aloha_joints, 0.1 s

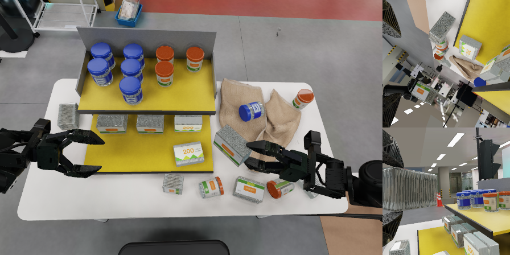R joints -28 -85 53 -102 -143 47 34, 368 -185 275, 33 94 -5, -11 -1 -99, 69. L joints -23 59 -31 -77 -158 71 63, 364 193 239, 0 -96 -29, 54 -25 81, 85. Camera 149 -2 866, 44 -6 -89, -2 -100 6
[-0.397, 1.029, -0.539, -1.344, -2.764, 1.231, 1.105, 0.90, -0.497, -1.480, 0.916, -1.783, -2.501, 0.828, 0.585, 0.73]

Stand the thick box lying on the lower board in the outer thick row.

[-0.393, 1.045, -0.574, -1.412, -2.685, 1.074, 1.139, 0.76, -0.586, -1.381, 0.882, -1.773, -2.486, 0.891, 0.387, 0.30]
